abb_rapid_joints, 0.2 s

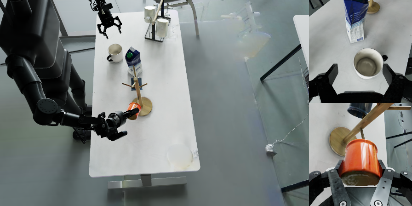R joints 59 -52 3 53 24 36 -27, 463 -324 184, 47 58 -67, 80 4 59, 66. L joints -70 58 22 -95 108 2 -22, 343 217 156, 34 -61 -71, -87 -49 0, 88. Camera 562 -919 1443, 1 46 -89, 100 -3 0
T_ROB_R: MoveAbsJ [58.8,-51.7,3.3,52.9,24.1,36.5,-26.7], vmax, fine, tool0;
T_ROB_R: g_MoveTo 66.1;
T_ROB_L: MoveAbsJ [-70.4,58.0,21.7,-94.6,107.9,1.9,-21.6], vmax, fine, tool0;
T_ROB_L: g_MoveTo 87.7;

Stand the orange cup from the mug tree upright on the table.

T_ROB_R: MoveAbsJ [57.8,-53.6,3.3,55.9,25.1,35.7,-25.3], vmax, fine, tool0;
T_ROB_R: g_MoveTo 25.8;
T_ROB_L: MoveAbsJ [-69.9,57.6,21.3,-94.8,106.1,2.5,-21.3], vmax, fine, tool0;
T_ROB_L: g_MoveTo 88.8;
